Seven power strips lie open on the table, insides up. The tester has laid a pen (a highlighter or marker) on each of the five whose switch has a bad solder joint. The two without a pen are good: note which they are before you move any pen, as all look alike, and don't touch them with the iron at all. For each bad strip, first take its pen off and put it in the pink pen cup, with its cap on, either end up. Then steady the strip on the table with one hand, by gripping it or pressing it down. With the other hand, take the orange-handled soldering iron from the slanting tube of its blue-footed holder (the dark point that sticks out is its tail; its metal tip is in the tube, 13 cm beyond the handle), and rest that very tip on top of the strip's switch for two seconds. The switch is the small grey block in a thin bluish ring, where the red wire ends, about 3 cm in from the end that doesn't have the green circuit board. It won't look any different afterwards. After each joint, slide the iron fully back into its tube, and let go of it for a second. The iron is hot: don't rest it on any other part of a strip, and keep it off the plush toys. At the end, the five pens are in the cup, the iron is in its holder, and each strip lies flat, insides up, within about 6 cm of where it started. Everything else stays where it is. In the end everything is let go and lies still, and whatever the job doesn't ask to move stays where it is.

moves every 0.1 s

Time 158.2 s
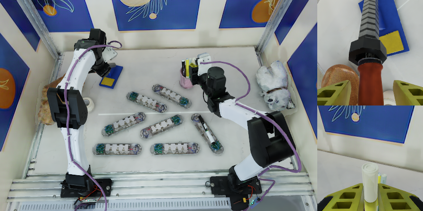C560 R531684410468518593594497533014 L424702418483591538574537444045

R503459517512501508490
R503458516513501508490
R504457518513501507490
R504458516513501507490
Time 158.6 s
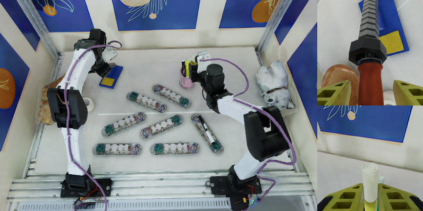C560 R532685415470519594595498531014 L424702418483591538574537444045

R503458514512500507490
R502457513512500507490
R502457513512500507490
R502459513512500507490
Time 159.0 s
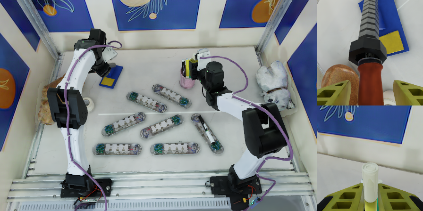C560 R532685418470518594595498531014 L424702418483591538574537444045

R502461511512500506490
R502460508512500506490
R502457505512500507490
R502455505513500507490
